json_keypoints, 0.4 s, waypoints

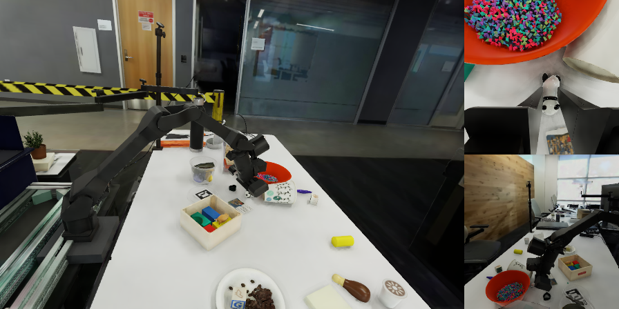R 509 199 20, 38 15 -91, 36 -93 0, 16. Camera 276 -506 499, 18 89 -41, 98 -15 11
{"arm": {"points": [463.2, 181.1, 129.9, 502.0, 215.5, 20.2, 515.0, 181.9, 20.2]}}

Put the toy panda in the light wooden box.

{"arm": {"points": [462.5, 181.1, 138.1, 502.4, 213.1, 28.4, 513.5, 184.4, 28.4]}}
